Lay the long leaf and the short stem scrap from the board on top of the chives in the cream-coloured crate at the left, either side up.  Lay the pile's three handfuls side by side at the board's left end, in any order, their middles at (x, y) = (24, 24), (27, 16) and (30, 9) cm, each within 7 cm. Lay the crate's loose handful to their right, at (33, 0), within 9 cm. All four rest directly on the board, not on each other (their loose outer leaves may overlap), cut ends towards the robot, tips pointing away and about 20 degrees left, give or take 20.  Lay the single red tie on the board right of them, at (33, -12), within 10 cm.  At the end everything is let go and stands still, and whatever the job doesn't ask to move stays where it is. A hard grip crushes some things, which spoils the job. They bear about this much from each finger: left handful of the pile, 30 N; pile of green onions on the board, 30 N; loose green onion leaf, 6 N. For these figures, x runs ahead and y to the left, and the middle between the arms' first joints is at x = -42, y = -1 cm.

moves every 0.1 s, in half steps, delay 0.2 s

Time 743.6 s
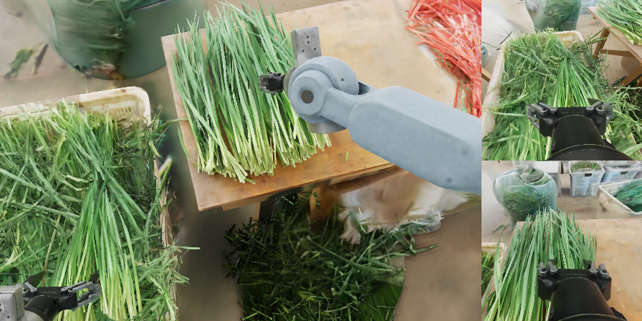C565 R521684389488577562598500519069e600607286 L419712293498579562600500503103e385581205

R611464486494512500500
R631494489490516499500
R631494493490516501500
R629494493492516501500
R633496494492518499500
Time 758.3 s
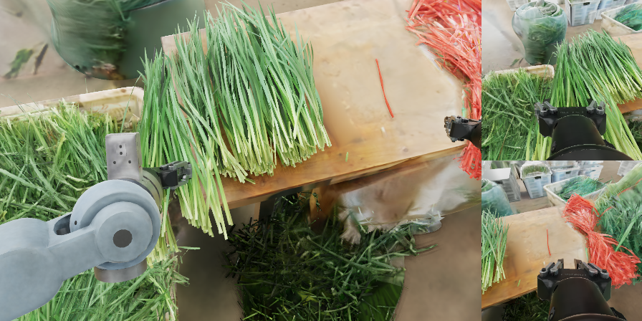C565 R599674357507576564599500490027e648575249 L466674336495580560600501507083e391601247

L605488578
L605496578
L600494581502496498490
L602496580502494498490
L602496580502494500490e611486578
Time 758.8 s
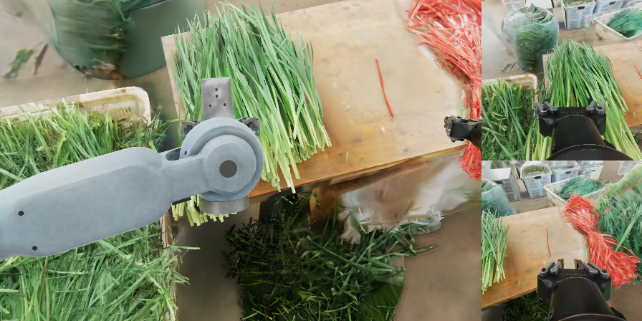C565 R599674357507576564599500490027e648575249 L493671354494579561600501509083e413609277

L600496580e613476570
L596494583502496502490
L596498581502494500490
L600500580
L597506579502494502490e630484532
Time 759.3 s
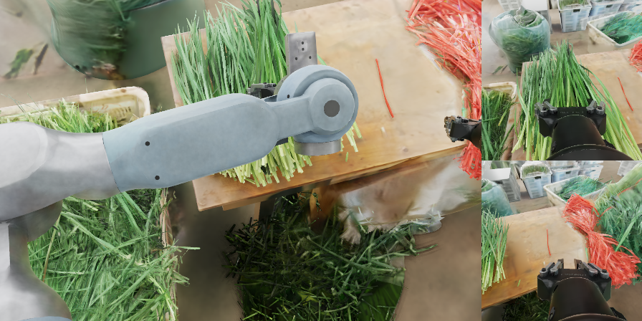C565 R599674357507576564599500490027e648575249 L520671373493579561599500512083e442608295

L594510581502494502490e637482522
L568552563
L539592545
L503620520498494502490
L494616506
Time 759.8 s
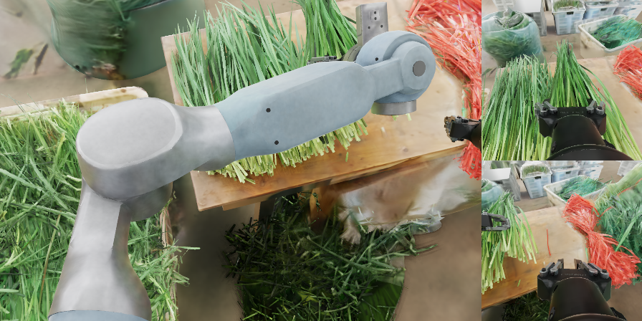C565 R599674357507576564599500490027e648575249 L545678389492578562599499513083e471608300

L490588503
L494570500
L498542502e511532489
L496528500e507528490
L498514498
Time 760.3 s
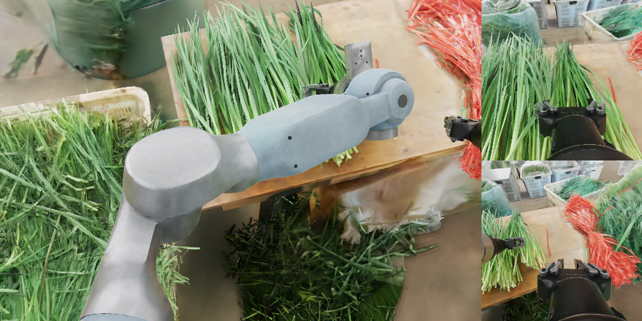C565 R599674357507576564599500490027e648575249 L545700391491579561599500515083e478618298

hold
hold
hold
L502500500500500500514
L502500500500500500514
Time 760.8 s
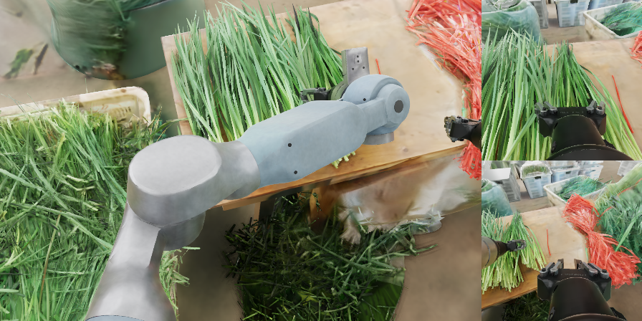C565 R599674357507576564599500490027e648575249 L544703391490579561599500516083e479621297

L502500500500500500513
L500500500500500500505
hold
hold
hold
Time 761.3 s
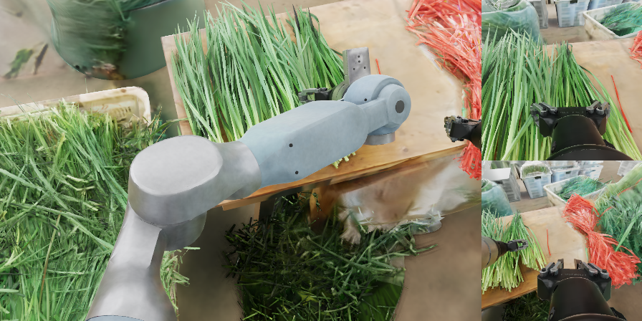C565 R599674357507576564599500490027e648575249 L545703391490579561599500515096e479621297

L498486502
L498474500
L500436502
L500410502
L504380504
L504372502
L483378487504506500500
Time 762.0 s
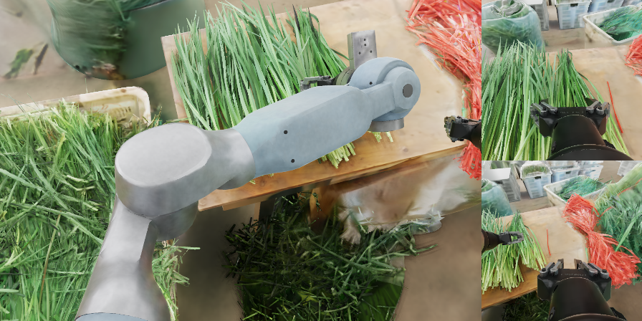C565 R599674357507576564599500490027e648575249 L544690391490579560599501516096e475616298

L462390473504508500500
L430436449504510500500
L419466432508514499500
L403492421506516500500
L406500417506518500500
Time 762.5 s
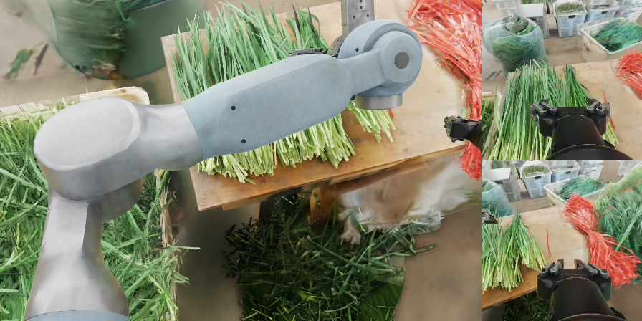C565 R599674357507576564599500490027e648575249 L534666385493577563599500511096e458606299

L408498417506518500500
L406500415506516500500e368482434
L412500419506516500500e379478425
L413498424506516500500
L426498436504514500500
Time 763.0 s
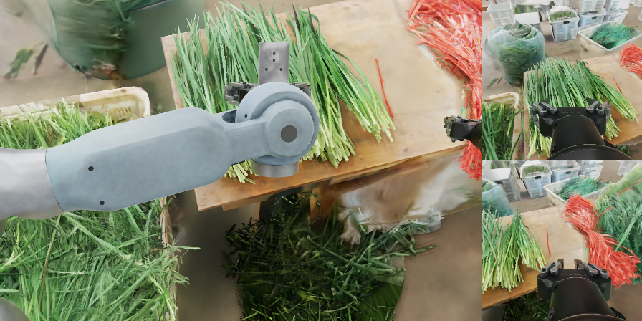C565 R599674357507576564599500490027e648575249 L508665367501573568600500498096e423605286

L440500445502510502500
L463502461502506502500
L476504474
L489506485
L494504494
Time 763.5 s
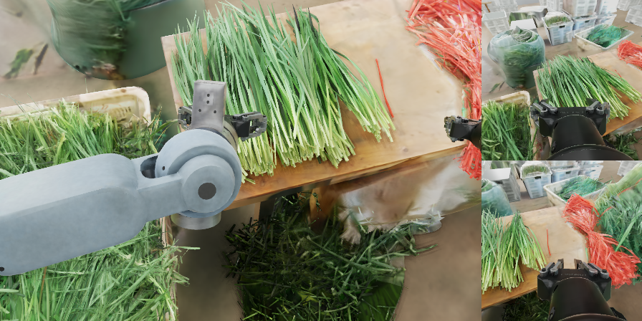C565 R599674357507576564599500490027e648575249 L493663355507570571599501490096e404602270

L500504496
L500504496
hold
hold
hold
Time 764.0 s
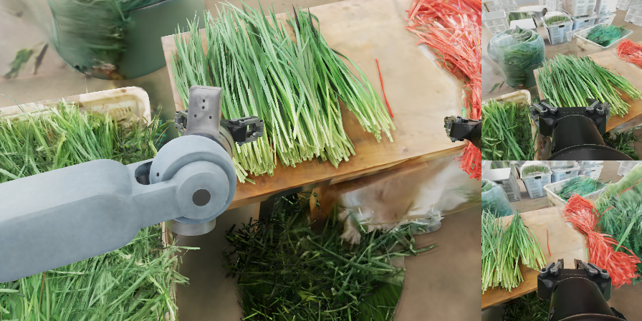C565 R599674357507576564599500490027e648575249 L492664354507570571599501490096e403601269

hold
hold
hold
hold
hold
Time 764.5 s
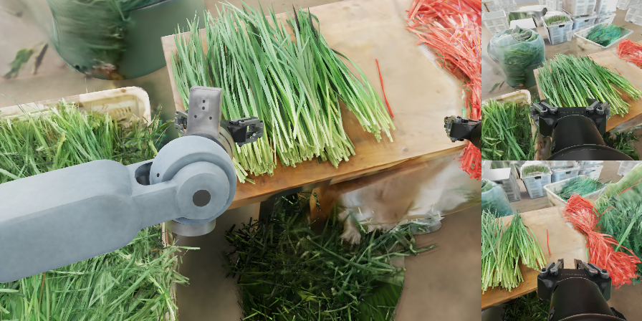C565 R599674357507576564599500490027e648575249 L492664353507571571599501490096e403602269

hold
hold
hold
hold
hold
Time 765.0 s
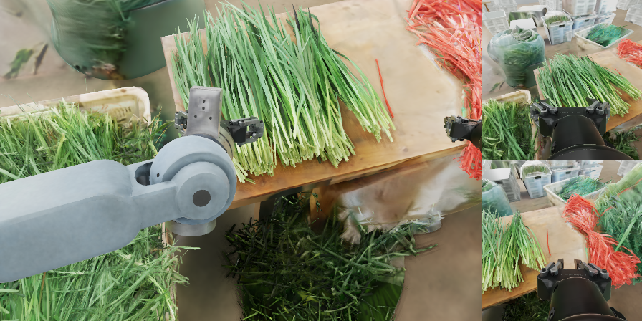C565 R599674357507576564599500490027e648575249 L492664353507571571599501490096e403602269

hold
hold
hold
hold
hold
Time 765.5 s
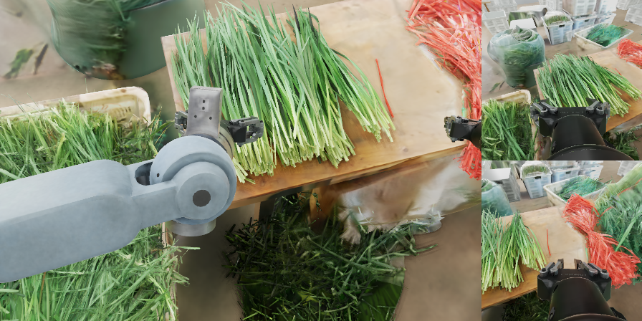C565 R599674357507576564599500490027e648575249 L492664353507571571599501490096e403602269

done
